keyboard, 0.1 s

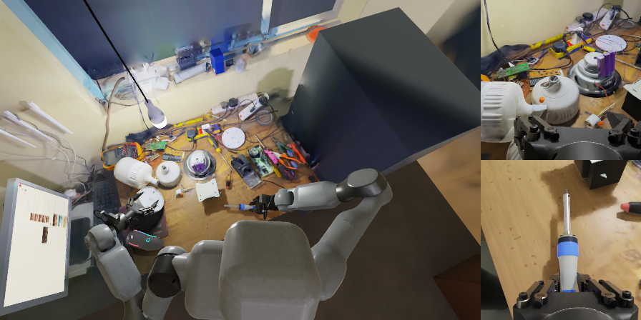R 53 1281 221, -49 87 3, 7 1 100, 25. L -433 1114 244, 33 61 72, 91 -1 -41, 89. Camera 1311, 0 93 36, 100 0 0

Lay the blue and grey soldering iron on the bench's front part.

R> a1 f3 s1 x25
